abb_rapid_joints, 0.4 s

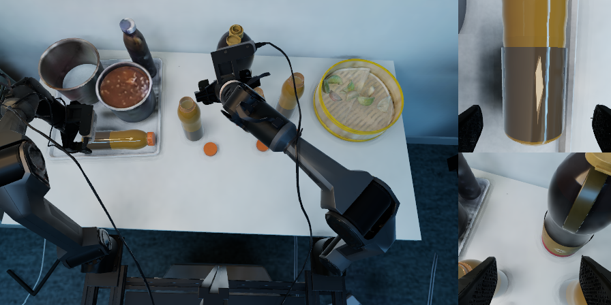R joints 46 100 -91 -28 49 40, 381 -10 257, 65 19 -73, 29 -96 1, 68. L joints 24 109 -70 -14 66 116, 310 374 74, -6 -23 -97, -100 -6 8, 88. Camera -8 -26 895, 32 -1 -95, 1 -100 1
T_ROB_R: MoveAbsJ [46.0,99.8,-90.5,-27.9,49.5,40.4], vmax, fine, tool0;
T_ROB_R: g_MoveTo 67.6;
T_ROB_L: MoveAbsJ [23.6,109.1,-70.5,-14.4,66.2,115.7], vmax, fine, tool0;
T_ROB_L: g_MoveTo 87.5;

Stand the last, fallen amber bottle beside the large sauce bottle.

T_ROB_R: g_MoveTo 67.5;
T_ROB_L: MoveAbsJ [22.4,114.8,-69.9,-15.3,62.8,116.3], vmax, fine, tool0;
T_ROB_L: g_MoveTo 86.9;
